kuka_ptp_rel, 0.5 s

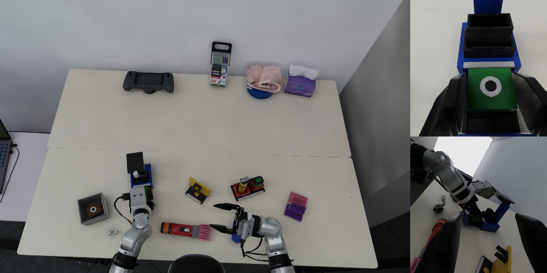R joints -22 -34 11 5 29 -32 66, 254 -39 168, 12 99 10, 85 -15 50, 53. L joints -19 29 -6 -12 -46 40 37, 354 216 50, 85 19 -49, 21 -98 -1, 44. Camera 26 -6 1099, 47 1 -88, 4 -100 1

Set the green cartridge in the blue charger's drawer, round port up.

R: GRIP(53.9)
L: PTP_REL {A1 0.51, A2 -0.23, A3 -1.01, A4 2.51, A5 1.60, A6 -2.77, A7 -1.71}
L: GRIP(0.0)
